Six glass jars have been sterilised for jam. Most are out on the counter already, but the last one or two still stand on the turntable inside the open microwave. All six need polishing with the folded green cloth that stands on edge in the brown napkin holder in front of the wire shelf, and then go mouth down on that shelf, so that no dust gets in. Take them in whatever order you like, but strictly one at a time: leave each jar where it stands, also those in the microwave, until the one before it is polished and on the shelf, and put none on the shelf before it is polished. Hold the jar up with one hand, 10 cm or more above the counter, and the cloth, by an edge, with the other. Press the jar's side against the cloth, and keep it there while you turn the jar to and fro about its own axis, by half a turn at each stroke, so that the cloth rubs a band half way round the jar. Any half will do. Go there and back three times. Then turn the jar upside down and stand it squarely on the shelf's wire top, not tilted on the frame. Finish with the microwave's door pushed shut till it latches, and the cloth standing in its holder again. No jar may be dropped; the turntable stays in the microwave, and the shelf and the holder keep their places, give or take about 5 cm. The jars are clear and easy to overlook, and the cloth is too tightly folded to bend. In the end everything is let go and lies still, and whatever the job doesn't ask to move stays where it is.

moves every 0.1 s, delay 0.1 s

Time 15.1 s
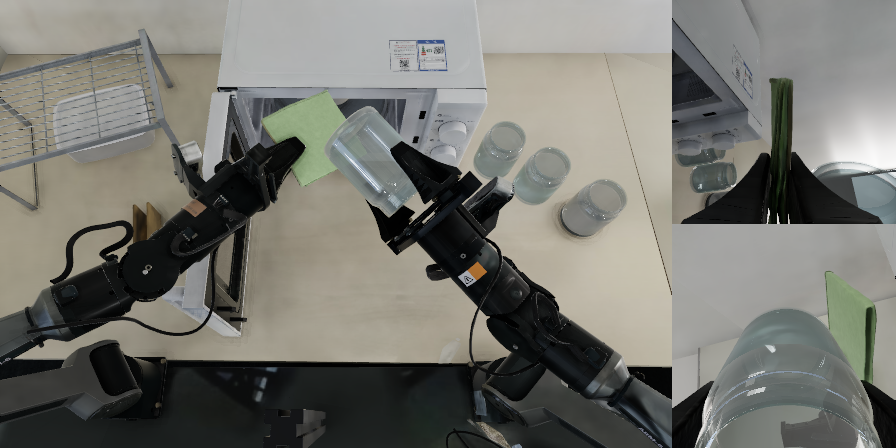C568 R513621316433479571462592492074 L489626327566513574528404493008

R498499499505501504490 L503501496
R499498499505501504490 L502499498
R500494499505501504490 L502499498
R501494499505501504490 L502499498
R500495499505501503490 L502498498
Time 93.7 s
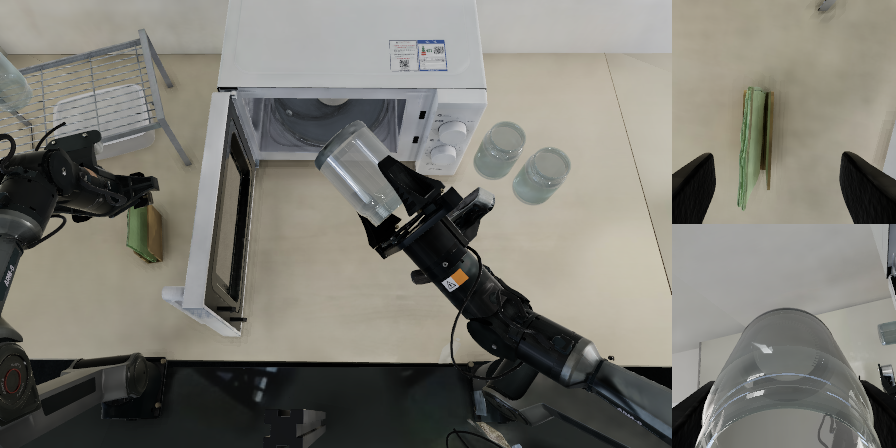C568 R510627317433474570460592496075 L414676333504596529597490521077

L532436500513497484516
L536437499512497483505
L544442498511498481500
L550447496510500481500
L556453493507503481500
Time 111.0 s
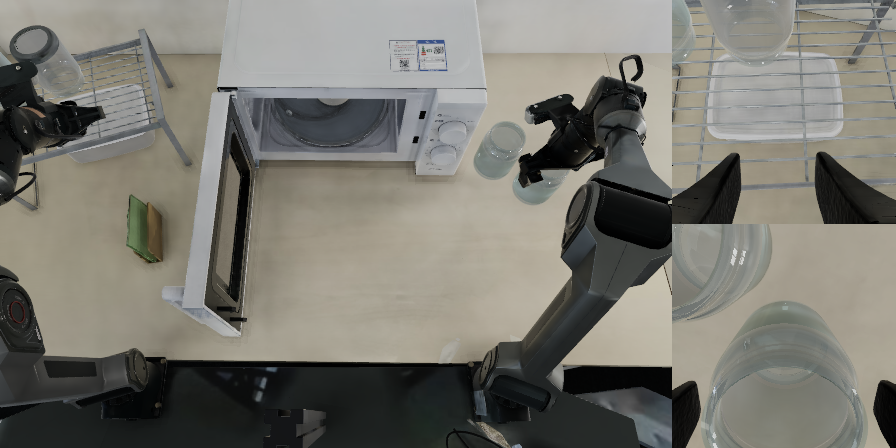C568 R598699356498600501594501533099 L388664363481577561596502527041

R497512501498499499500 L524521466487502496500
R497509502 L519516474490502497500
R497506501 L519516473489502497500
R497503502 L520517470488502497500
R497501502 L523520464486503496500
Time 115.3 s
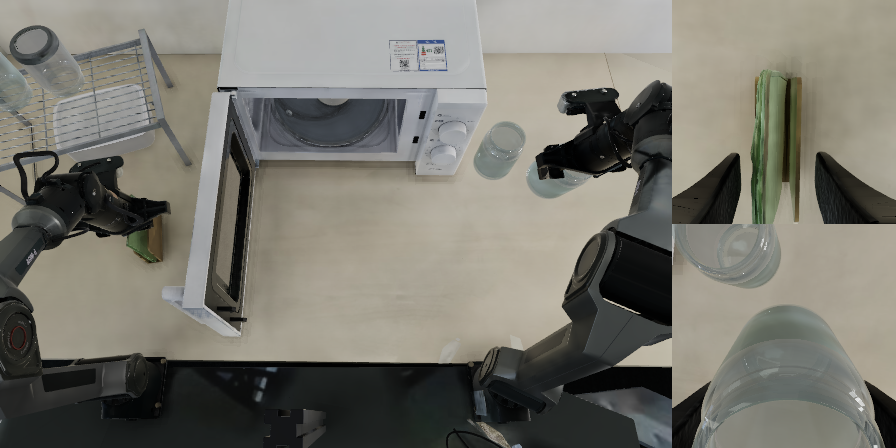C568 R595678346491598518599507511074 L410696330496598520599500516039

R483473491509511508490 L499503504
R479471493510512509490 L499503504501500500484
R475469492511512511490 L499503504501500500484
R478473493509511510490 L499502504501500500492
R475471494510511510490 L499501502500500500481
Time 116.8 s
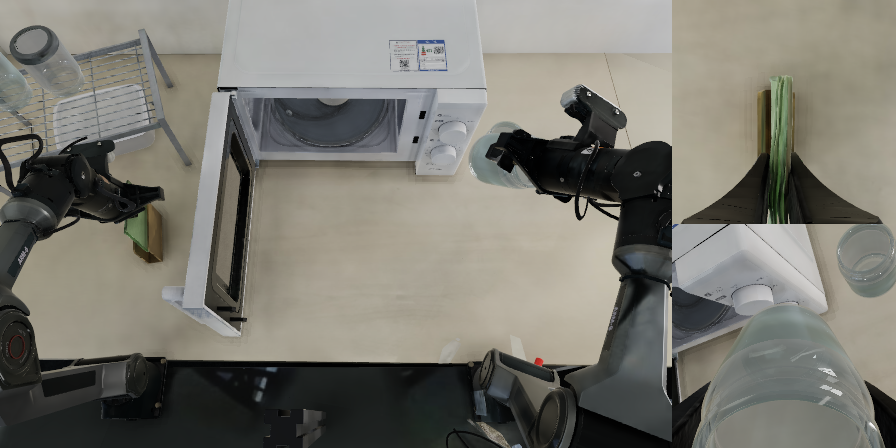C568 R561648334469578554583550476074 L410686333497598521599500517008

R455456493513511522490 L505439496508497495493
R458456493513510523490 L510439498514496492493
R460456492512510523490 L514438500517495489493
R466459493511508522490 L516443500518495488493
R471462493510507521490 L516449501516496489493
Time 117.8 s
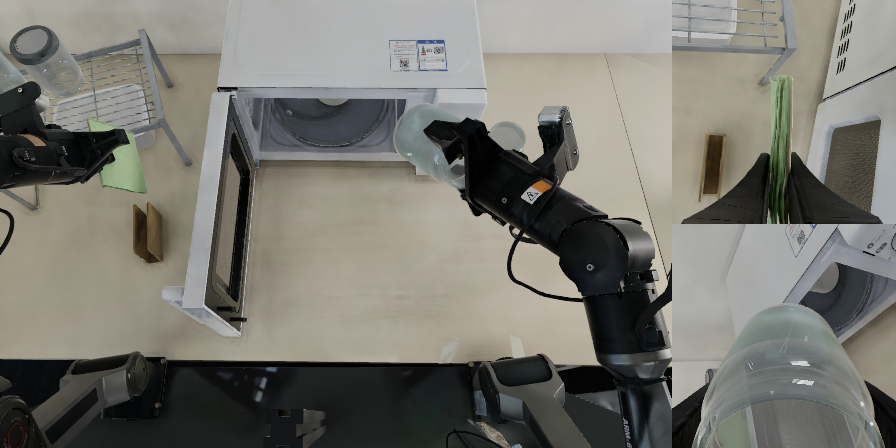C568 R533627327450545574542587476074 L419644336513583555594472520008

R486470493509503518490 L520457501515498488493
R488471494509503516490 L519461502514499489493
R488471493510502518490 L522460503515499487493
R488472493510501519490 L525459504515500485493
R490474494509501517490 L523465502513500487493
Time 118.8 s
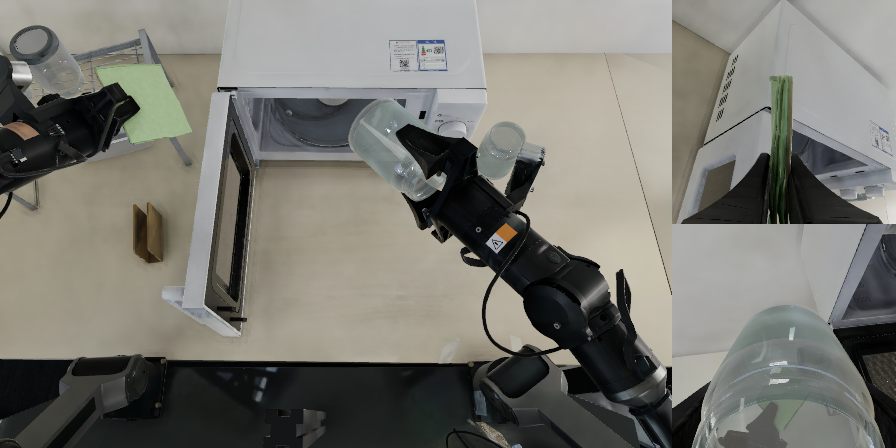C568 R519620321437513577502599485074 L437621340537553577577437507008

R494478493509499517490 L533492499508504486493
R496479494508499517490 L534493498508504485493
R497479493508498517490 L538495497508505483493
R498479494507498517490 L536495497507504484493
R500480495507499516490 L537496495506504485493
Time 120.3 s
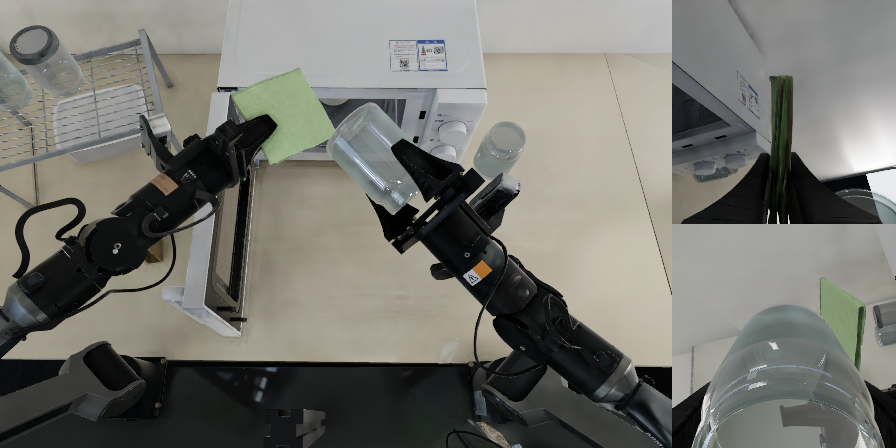C568 R514618316432480571465593493074 L481622332566514573534407488008

R499494499504500506490 L521511484496498496493
R498500501505501504490 L519512483496498496493
R498501501504501504490 L515509485497498498493
R498502502504501504490 L508506492
R498501501505501504490 L502504497
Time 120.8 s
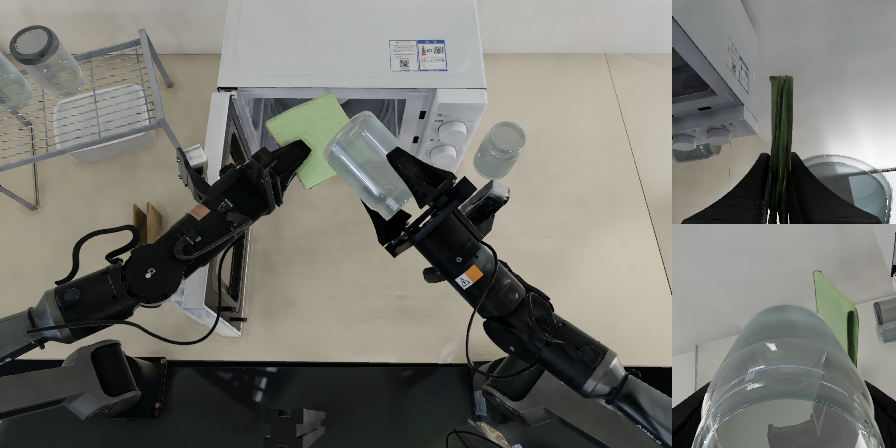C568 R512622316432478570462592492074 L490625326566513574527404493008

R499499501505501504490 L500502499
R499500501504501503490
R498500502503501502490
R498502502 L500498498
R498503502 L500498498
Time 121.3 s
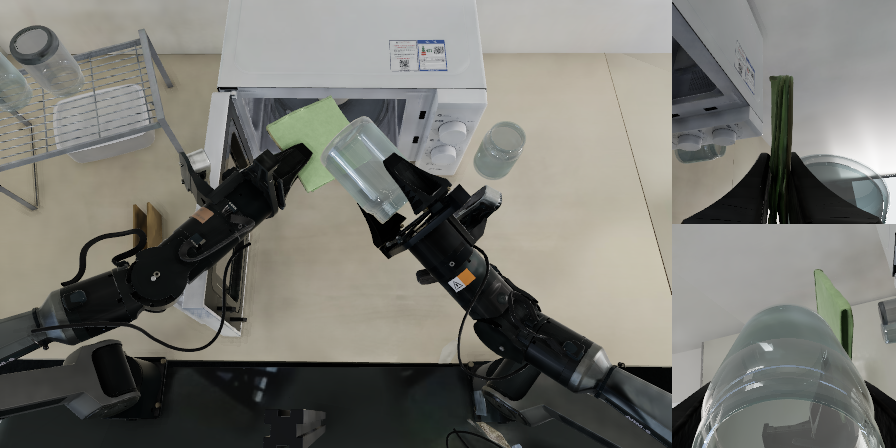C568 R511625316433474570460592496074 L490627326565514575528404495008

R498504502 L501497498
R498502502 L501497498
R498501502 L501497498
R499501502511505489490 L501497499
R499501502521510478490 L501496499
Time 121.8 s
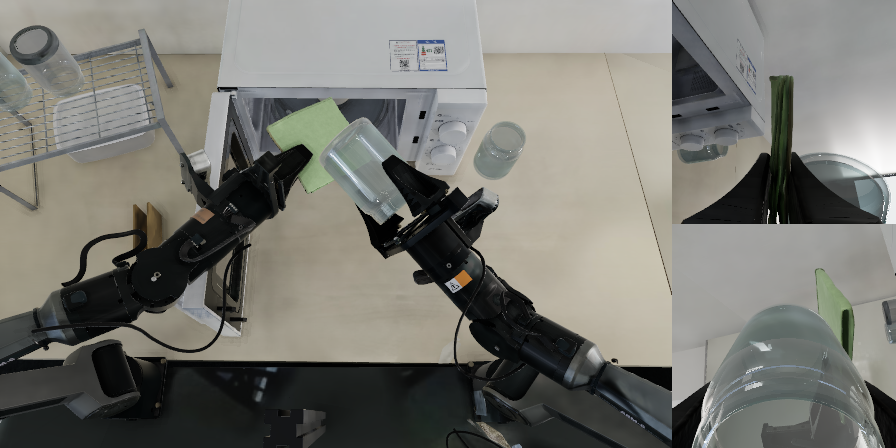C568 R511625316434472569460592498074 L490627325565515575528404494008

R499501502534515464490 L500496499
R499502503543519454490 L500496500
R500502503547521450490 L500496500
R500502503549521448490 L500496500
R500502503550521448490 L500496500
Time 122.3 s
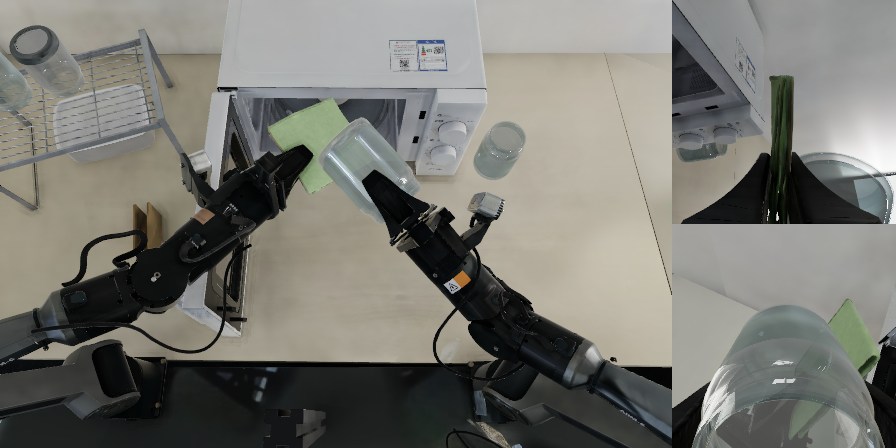C568 R511625316433473569514586548074 L490627325565515575528404494008

R500502503550522448490 L500496500
R500501503550522448490 L500498500
R500501503550522447490 L500498500
R500502503549522448490
R500502503549522448490
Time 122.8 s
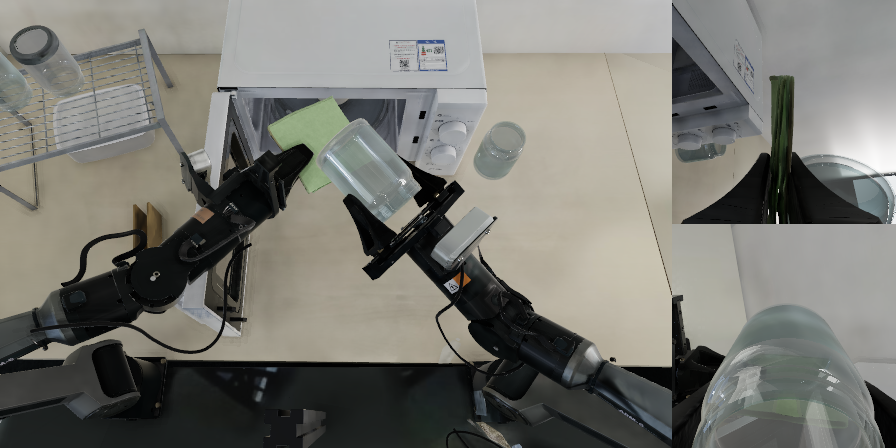C568 R510624315433473569570506571074 L491626325565514575528404494008

R500502503549522448490
R500502503549521448490 L499500500
R500503503549521448490
R500503504549522448490 L499501500
R500503503543520453490
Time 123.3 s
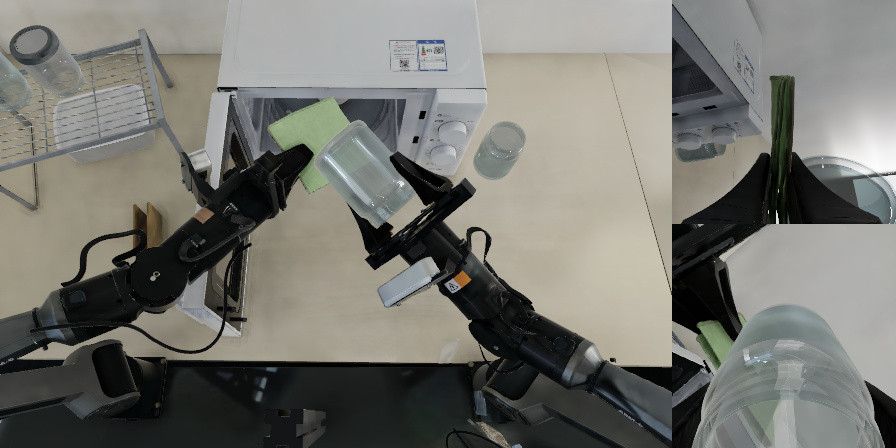C568 R510624314433473569556420523074 L491626325565514575528404494008

R500503504538518458490 L499501500
R500503504523511474490
R500503504510506487490
R500503504502503495490
R500503504500502497490
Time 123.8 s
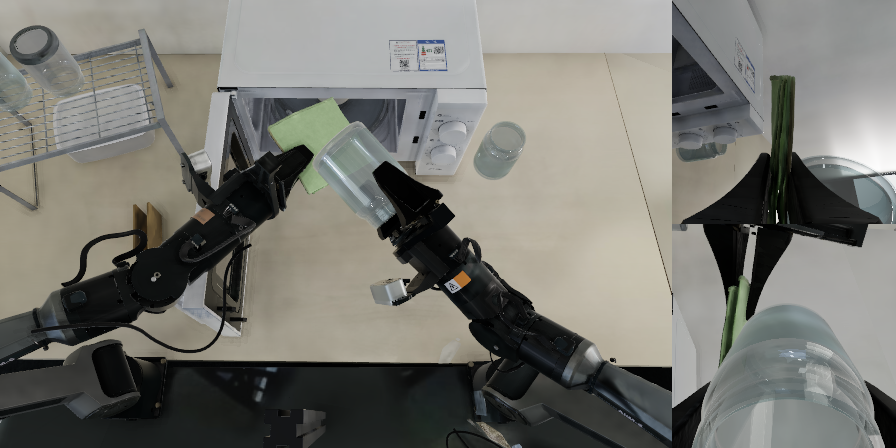C568 R509624314434473570517404479074 L491627325565515574528404494008

R500503503
R500503504
R500503503
R500502503
R500502502
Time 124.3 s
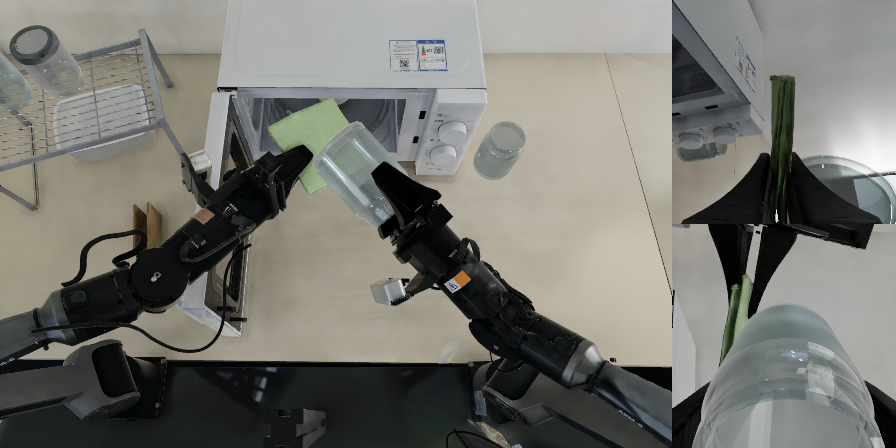C568 R509625314434473570516404478074 L490627325565515574528404494008

R500502502
R500502502
R500502501
hold
hold
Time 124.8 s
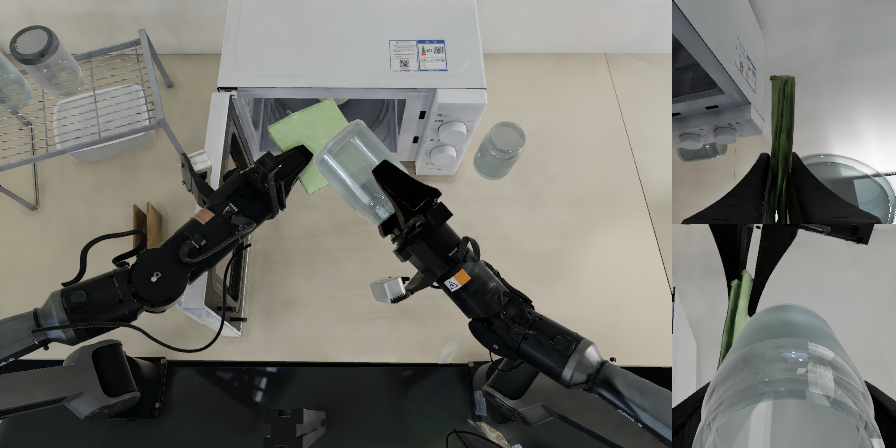C568 R510625315434474571515404478074 L490627325565515575528404494008

hold
R499501500489495511490 L500498500
R499501500478491522490
R499501499465485536490 L501498500
R499501498457482544490
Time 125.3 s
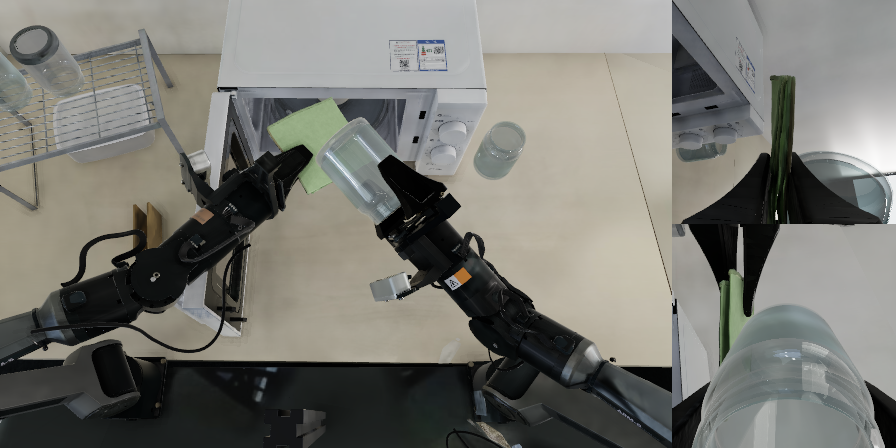C568 R510625316435474571531405493074 L490627325565514574528404494008

R498501498453479549490 L501498500
R497501497451478551490 L501498500
R497500496451478552490 L501498500
R497500496452478551490
R497500496452478551490
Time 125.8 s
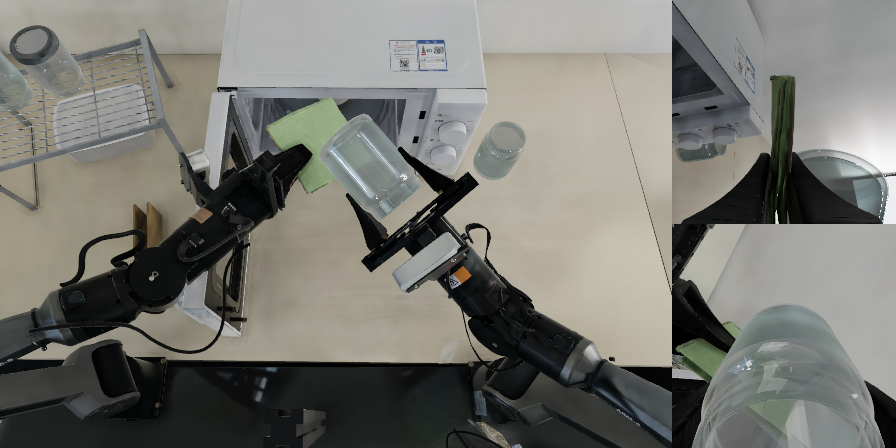C568 R511624317435475572575463555074 L490626325565515575528404494008

R497500495452478552490
R497500495452478551490
R496500495452478551490 L501500500
R496500495452478551490
R496501495452478551490
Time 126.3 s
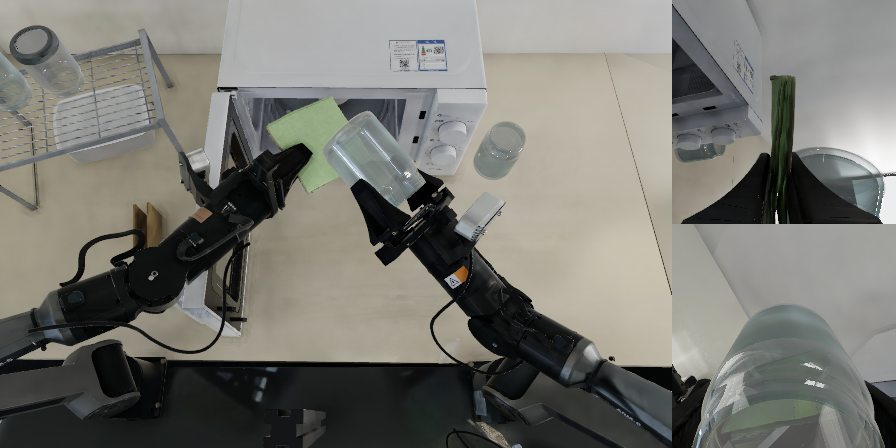C568 R512624318435473571547559565074 L490626325565514575528404494008

R496500495452478551490 L501501500
R496501494452477551490 L501502500
R495501494457479545490 L500502500
R495501494463481540490 L500502500
R495502494488492512490
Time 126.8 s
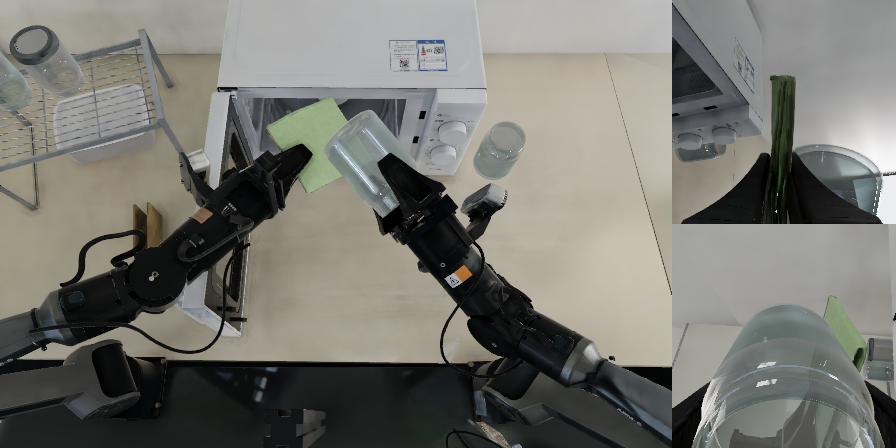C568 R512625318436472572473595513074 L490626325565514575528404494008

R495502494511501488490
R495501494532510465490 L500501501
R496502494543516454490 L500500501
R497502495549519448490
R498502497550520447490 L500499500
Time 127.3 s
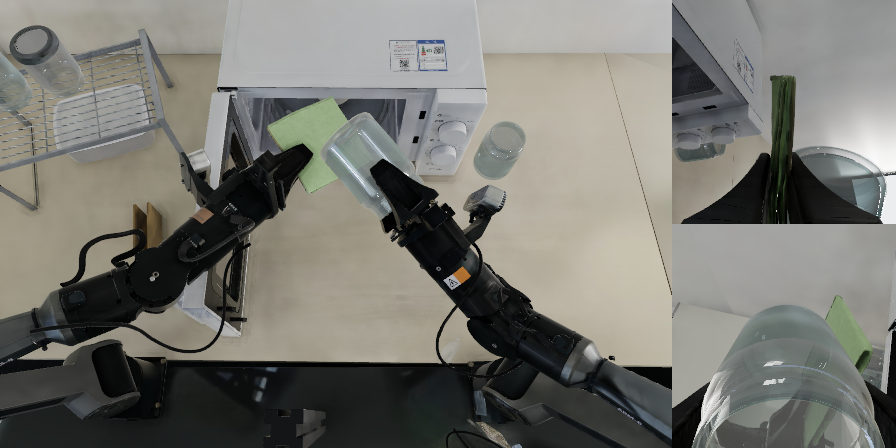C568 R511624317434472570499593536074 L490626325565514574528404494008

R499502498550520447490
R500502498550520447490
R500502498550520447490
R500502498551520447490
R500502498551520447490
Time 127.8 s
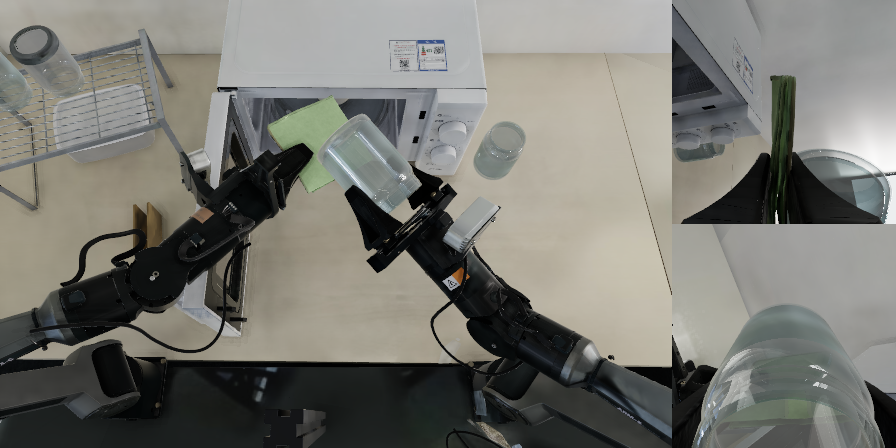C568 R511624316433474570564528572074 L490626325565514574528404494008

R500501498551520447490
R500501498551521447490 L500501500
R500501498551521447490
R500502498551520447490
R500502498550520447490
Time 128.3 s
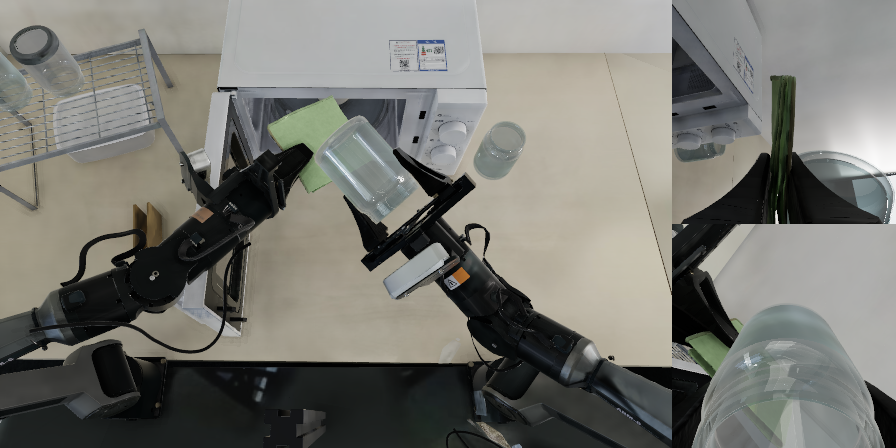C568 R510624316434474571565433536074 L490626325565514575528404494008

R500502498544518453490 L500501500
R500502498539516458490
R500502498514505485490
R500503498491496509490
R500503498470487531490
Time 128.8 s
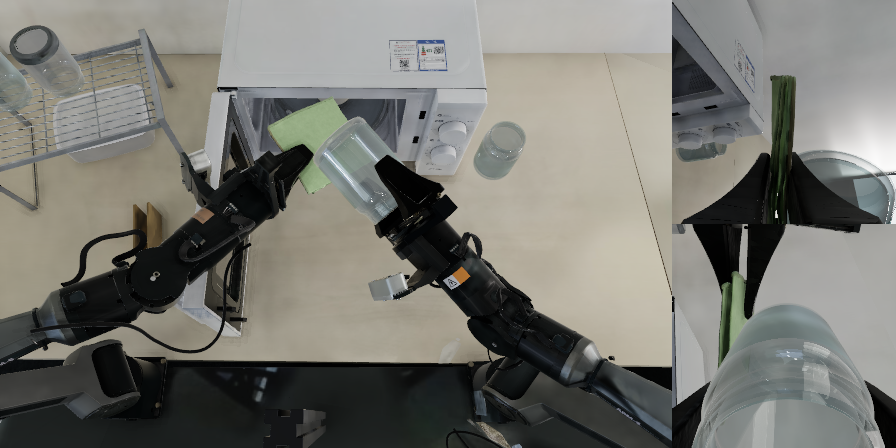C568 R510624316435474571525404487074 L491627325565515574528404494008

R499502497458482542490 L500499500
R499502497453479549490
R498502496452478551490
R498501496451478551490
R498500496452478551490 L499499501
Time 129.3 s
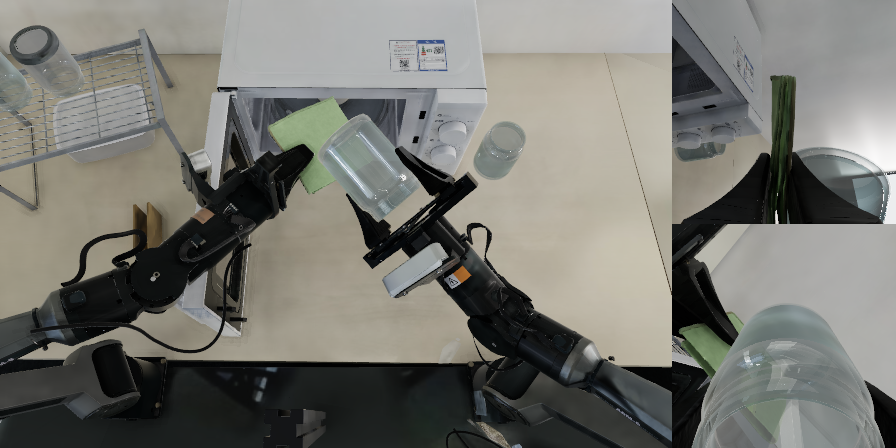C568 R511624317435474571571445545074 L491626325565514574528404494008

R498501496452478551490
R498500495452478551490
R497500495452478551490
R497500495452478551490
R497500495452478552490 L500500500
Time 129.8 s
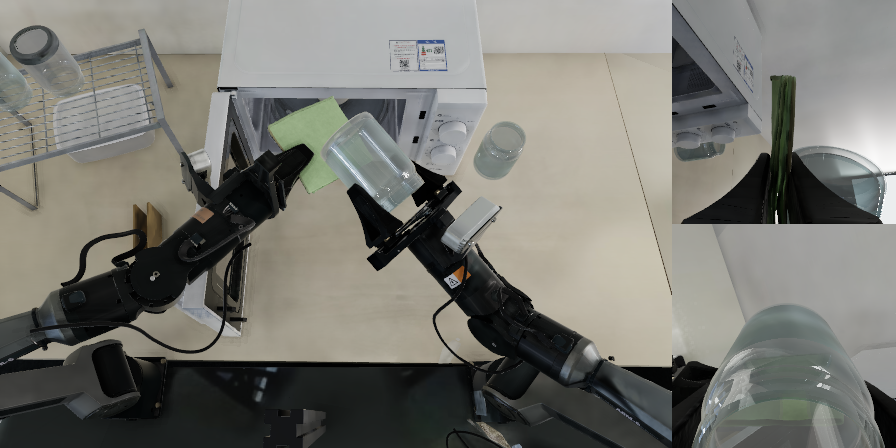C568 R512624318435474571559541569074 L491626325565514574528404494008

R496500495452478552490 L500500500
R496500494452478551490 L499501500
R496501495452478551490
R496501494457479545490
R496501494463481539490
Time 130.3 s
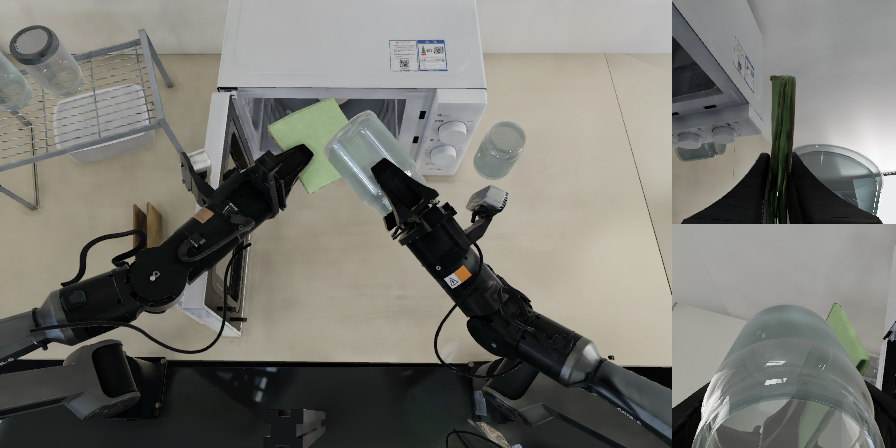C568 R512625318436472572487596525074 L491627325565515574528404494008

R496501494488492513490
R496501494511501488490
R496501494532510465490
R496501495543516454490 L500499500
R497501495549519448490
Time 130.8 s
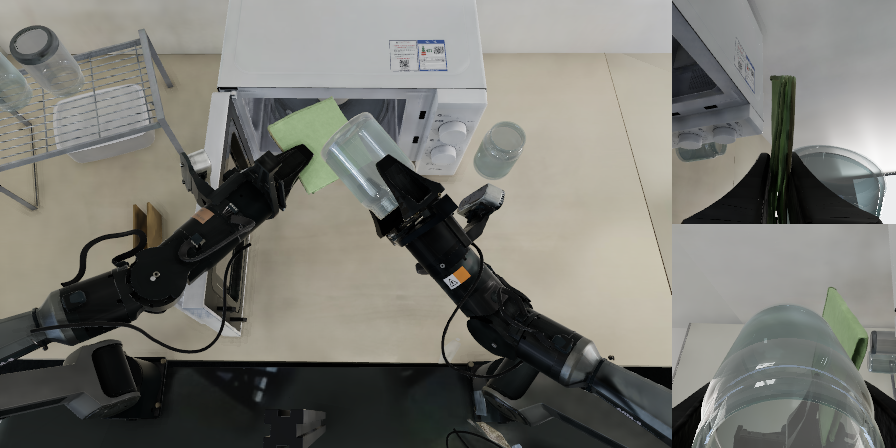C568 R511625318435472570483596523074 L490627325565515574528404494008

R498501496550520447490
R499501497550520447490
R500501498550520447490 L500499500
R500500498550520448490
R500501498550520447490
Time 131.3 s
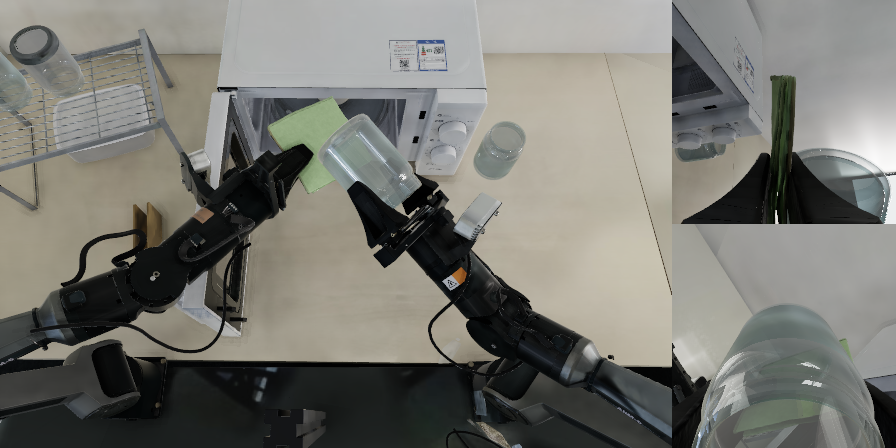C568 R511624317434474570555546570074 L490626325565514574528404494008

R500501498551520447490
R500501498551520447490
R500501498551520447490
R500501497551520447490 L500501500
R500501498551520447490
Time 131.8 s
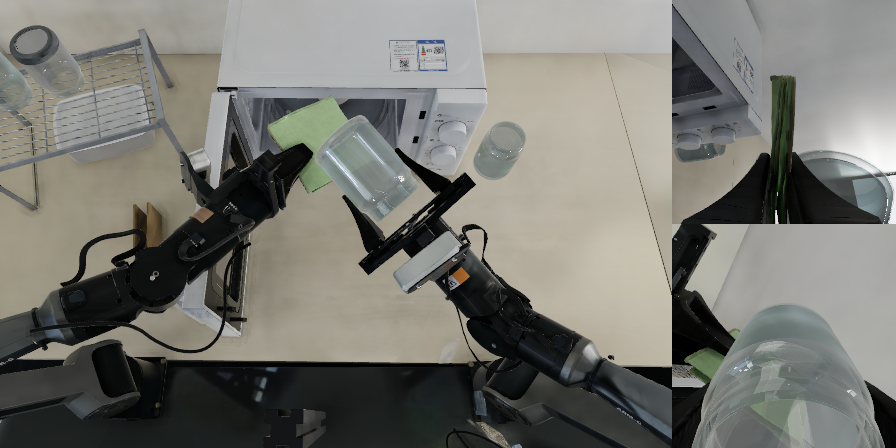C568 R510624316434474571572450549074 L490626325565514575528404494008

R500502498551520447490 L500501500
R500502498545518452490 L500502500
R500502498540516457490
R500502498525510473490
R500503498512505486490
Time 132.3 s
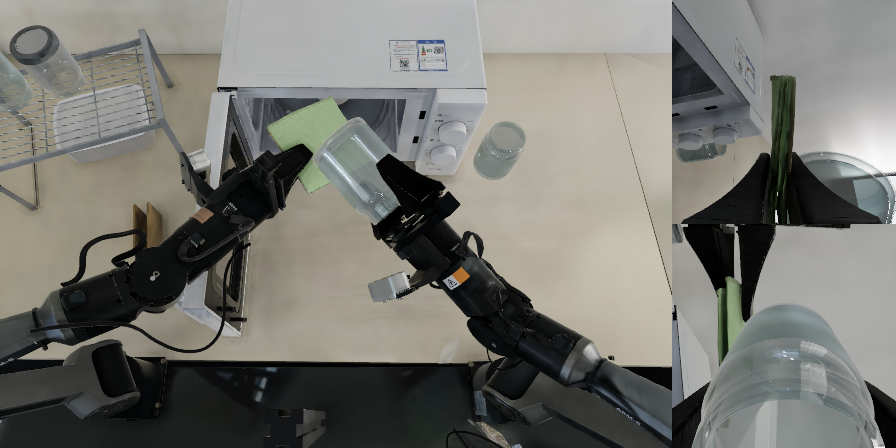C568 R509624316434474571524404486074 L490627325565515575528404494008

R500503498504502494490
R500502498
R500503498
R500503498
R500502498
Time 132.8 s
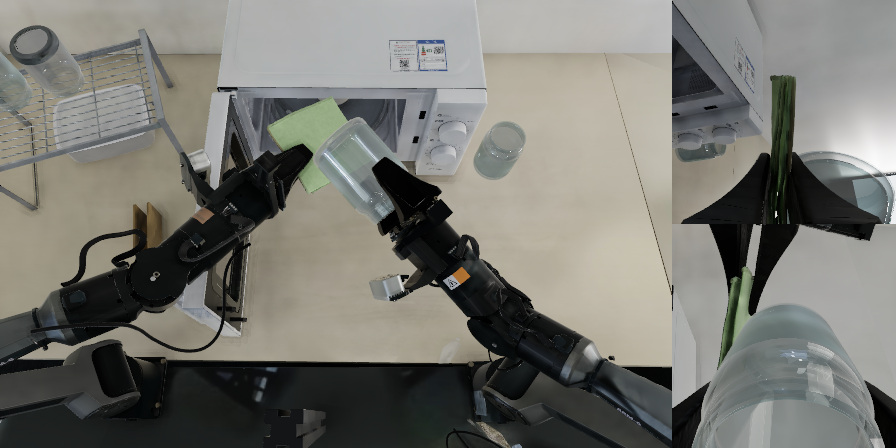C568 R510624316435474571516404478074 L490627325565514574528404494008

R500502499
R500502499
R500502499
hold
hold
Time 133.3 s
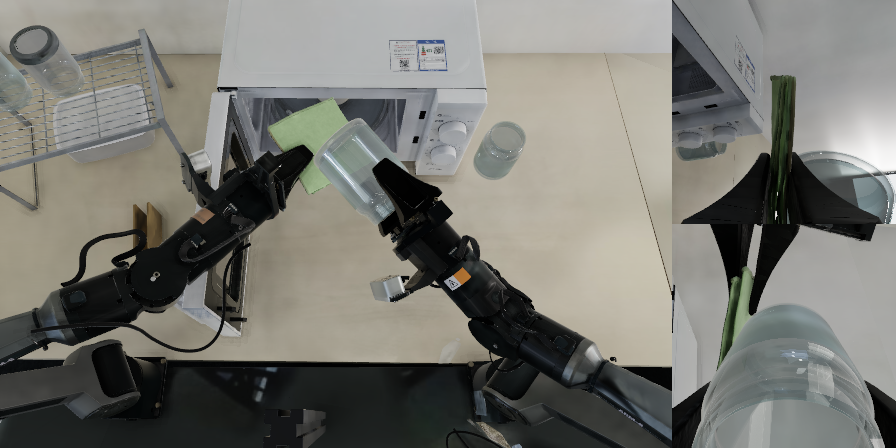C568 R510624315435474571515403479074 L491627325565515574528404494008

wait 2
R500501500489495511490
R500501500479491523490
R500501500465485537490 L500498500
R499500499458482545490 L500498500
R498499499453480550490 L500498500
R498498499452479551490 L500497500
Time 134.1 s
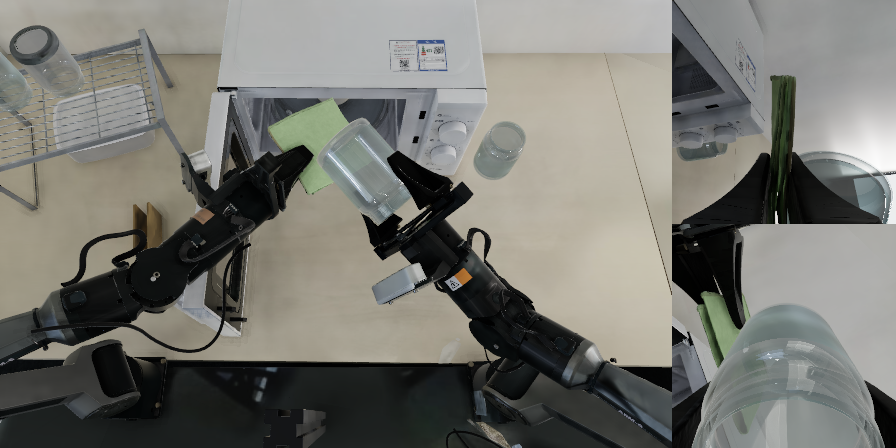C568 R511625316435475572553418519074 L490627325565515574528404494008

R497498499452479552490 L501498500
R497497499452479552490 L501498499
R497497498452479552490 L501498499
R497497499452479552490
R497498499452478552490
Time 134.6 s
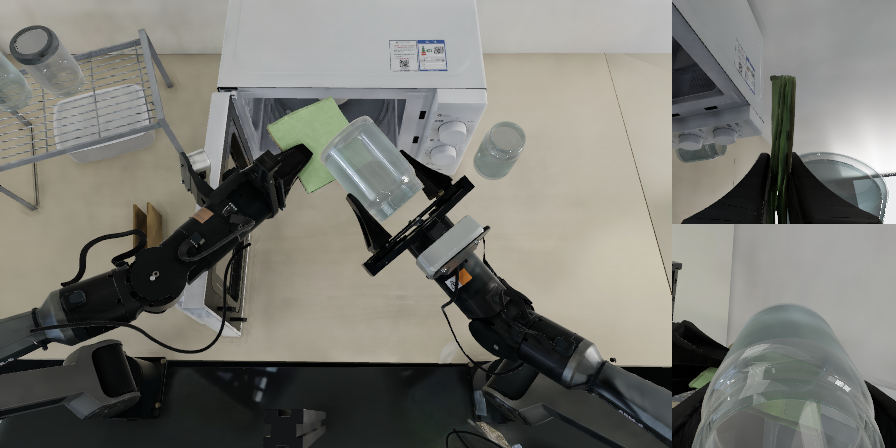C568 R512625316434475571573502568074 L490627325565515575528404494008

R497498498452478552490
R497497498452479552490
R496498498452479551490 L500501500
R496498498453479551490
R496498498452478551490
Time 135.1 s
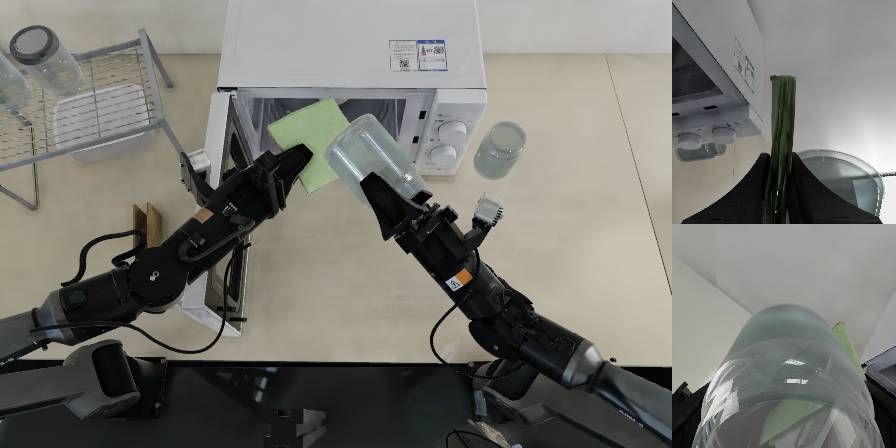C568 R512625317435473571519585550074 L490626325565515575528404494008

R495499498457480546490
R495499498463482540490 L500502500
R495499498478488524490
R495499498489493511490
R494499497498497502490 L496513501
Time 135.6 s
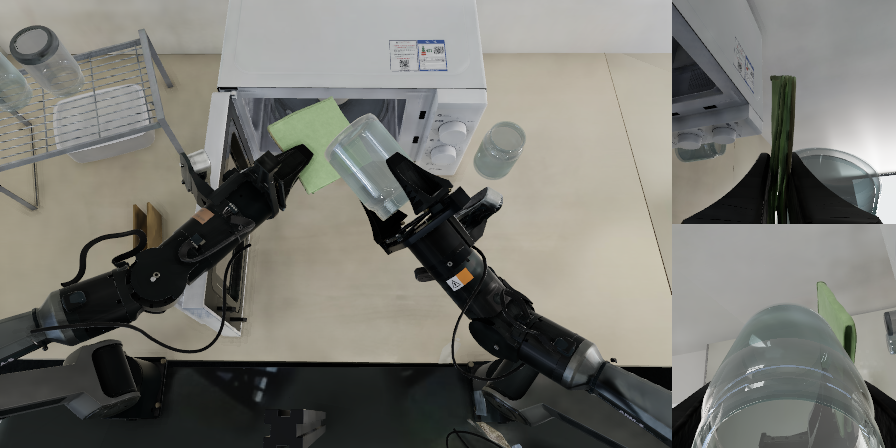C568 R512625317436472571459591499074 L490627325565514574528404494008

R495500498 L493524503
R495498498 L497529508503500505493
R497495499 L503530513505500511493
R499491499503499501490 L506521526507500516493
R500489499503500502490 L507515537507499518493
